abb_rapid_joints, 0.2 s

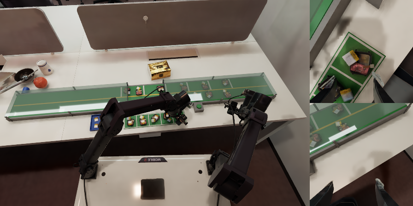R joints -35 51 48 -46 -7 -6, 225 -434 167, 57 -28 -77, -44 -90 0, 57. L joints -61 127 107 -48 -6 -5, 267 -139 45, 21 -26 -94, -80 -60 -2, 55. Camera -166 0 866, 54 -2 -84, -3 -100 1
T_ROB_R: MoveAbsJ [-34.8,50.6,47.6,-46.0,-6.7,-6.1], vmax, fine, tool0;
T_ROB_R: g_MoveTo 57.1;
T_ROB_L: MoveAbsJ [-60.6,127.2,106.6,-48.3,-6.0,-5.5], vmax, fine, tool0;
T_ROB_L: g_MoveTo 55.0;

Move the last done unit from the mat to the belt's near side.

T_ROB_R: g_MoveTo 57.7;
T_ROB_L: MoveAbsJ [-60.4,127.3,106.7,-47.0,-3.2,0.4], vmax, fine, tool0;
T_ROB_L: g_MoveTo 55.3;
